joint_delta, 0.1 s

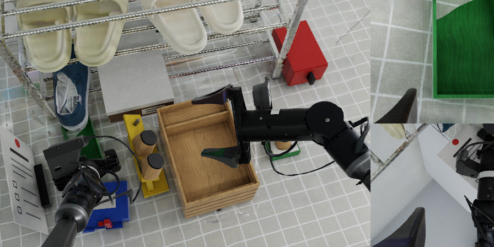R joints 15 87 -72 71 52 45, 338 -29 301, 34 86 -38, -70 -3 -71, 99. L joints -17 100 -54 43 19 -61, 412 237 61, 58 9 -81, 15 -99 0, 99. Camera 19 79 997, 43 -10 -90, -22 -98 0

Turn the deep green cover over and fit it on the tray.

R500500500500500500501 L512558480577468428501
